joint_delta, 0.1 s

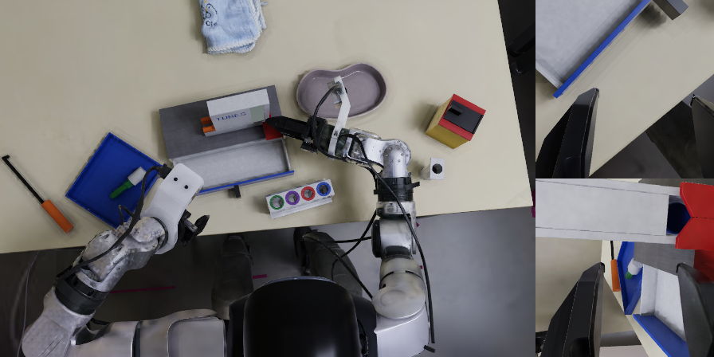R joints -42 -16 -4 28 94 70 -4, 335 5 98, 38 91 -18, 8 -23 -97, 34. L joints -4 90 18 -41 -107 72 7, 192 151 110, 32 -37 -87, -67 -74 7, 46. Camera 114 31 921, 15 -1 -99, -7 -100 0

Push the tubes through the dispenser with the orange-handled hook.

R500500500500500500500501 L570447695568493628486500
